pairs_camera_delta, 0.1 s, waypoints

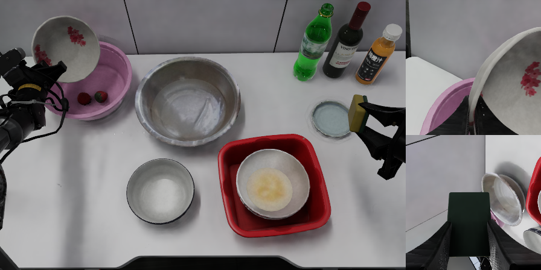R 274 -29 609, -48 -49 73, -7 85 53, 35. L -383 -163 860, -18 -60 78, 88 -45 -14, 4. Camera 846, -2 -45 -89

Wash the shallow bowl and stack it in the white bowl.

R: position x=-1 y=+1 z=+0 rotation rx=-0.4 ry=-0.2 rz=-0.5 grip=-35 | L: position x=-2 y=-22 z=-31 rotation rx=+13.8 ry=-16.1 rz=+13.1 grip=-4
